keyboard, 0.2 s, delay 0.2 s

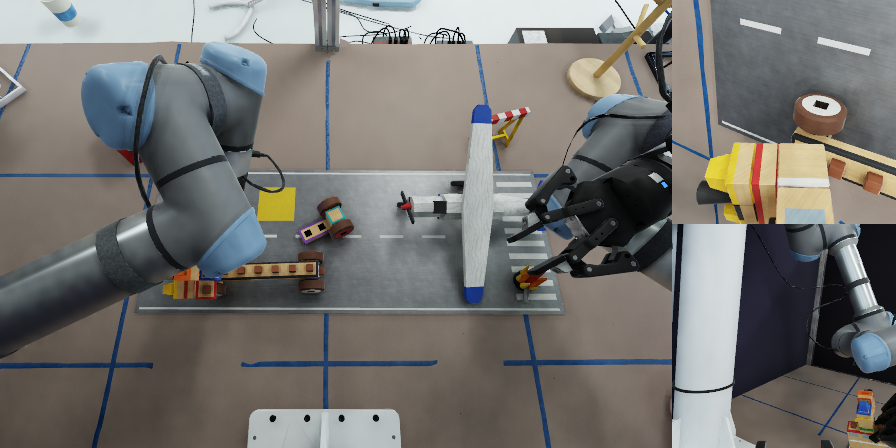R 225 375 104, -88 12 -45, -46 -11 88, 40. L -211 550 141, -30 78 -55, 90 43 10, 32. Camera 691, 1 94 35, 100 -1 0

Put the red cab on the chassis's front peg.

L> a1 f1 x32
